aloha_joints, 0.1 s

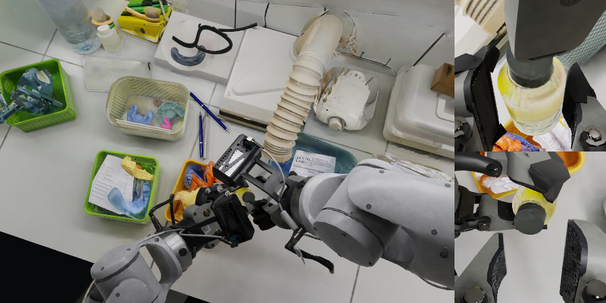R joints 27 -61 -29 -116 19 12 38, 325 27 204, 8 46 -88, 91 -39 -12, 34. L joints 117 -87 -75 -128 123 -29 -10, 334 50 149, 77 -54 -35, -64 -65 -41, 36. Camera 210 48 891, 25 7 -97, 26 -97 0
[2.046, -1.523, -1.304, -2.226, 2.144, -0.500, -0.169, 0.29, 0.467, -1.061, -0.500, -2.032, 0.326, 0.206, 0.666, 0.28]

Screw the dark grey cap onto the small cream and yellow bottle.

[2.046, -1.523, -1.304, -2.226, 2.144, -0.500, -0.169, 0.00, 0.452, -1.074, -0.507, -2.016, 0.321, 0.209, 0.656, 0.29]
